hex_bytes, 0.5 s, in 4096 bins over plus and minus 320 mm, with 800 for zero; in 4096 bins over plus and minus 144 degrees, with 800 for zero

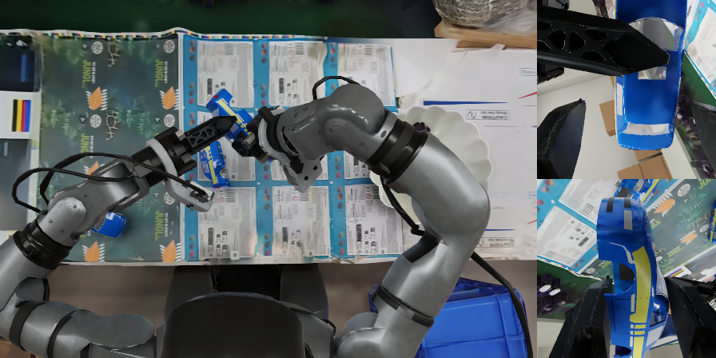R 1 660 141, -45 88 14, -64 -21 -74, 37. L -34 642 152, 80 26 54, -33 95 2, 73. Camera 872, 5 99 12, 100 -5 0

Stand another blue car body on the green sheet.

800800800800800800FFF80280385B802800802134
